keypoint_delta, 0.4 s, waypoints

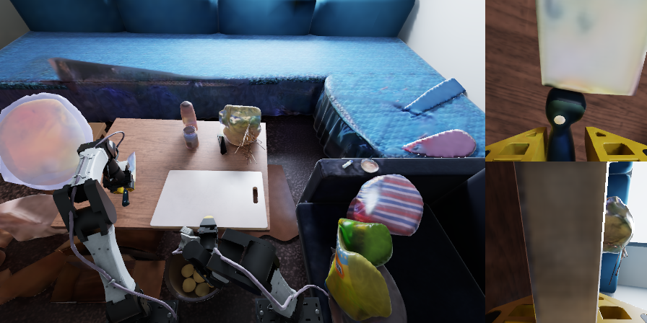R -110 781 338, -5 21 98, 0 -98 21, 15. L -463 770 460, 1 100 -2, 96 0 29, 23. Camera 830, 2 78 63, 100 -2 0

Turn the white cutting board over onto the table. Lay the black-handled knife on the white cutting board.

R509542491519481505518512498 L500500500478500494522500507
